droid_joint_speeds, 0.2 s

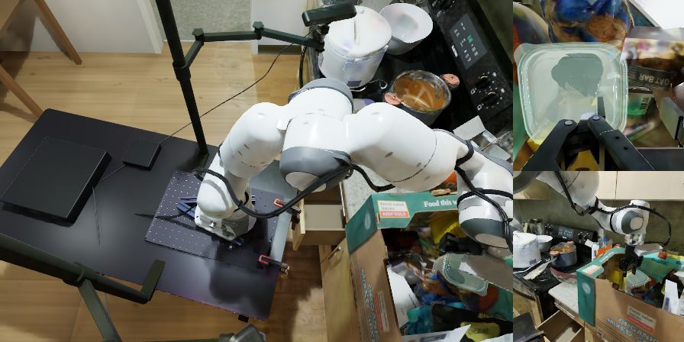R joints -6 21 4 -100 -2 120 -81, 643 -36 673, -2 0 -100, -98 21 2, 56. Camera 161 -354 1513, -12 47 -88, 97 24 0

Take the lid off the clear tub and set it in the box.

[0.00, 0.03, 0.00, -0.05, 0.00, 0.09, 0.00, 0.43]
